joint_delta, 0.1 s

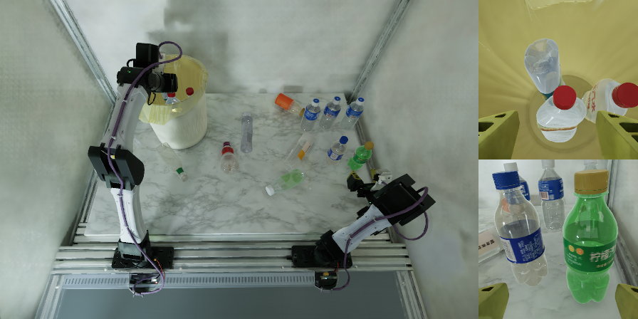R joints -58 109 19 75 -67 -9, 282 -488 96, 99 13 -11, 12 -99 -8, 77. L joints -6 120 133 -58 -6 -5, 545 247 293, 69 0 -72, -1 -100 -1, 55. Camera -168 -10 963, 51 -2 -86, -1 -100 1

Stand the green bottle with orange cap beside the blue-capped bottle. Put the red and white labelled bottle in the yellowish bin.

R495473498501477490501 L494466488520481496501
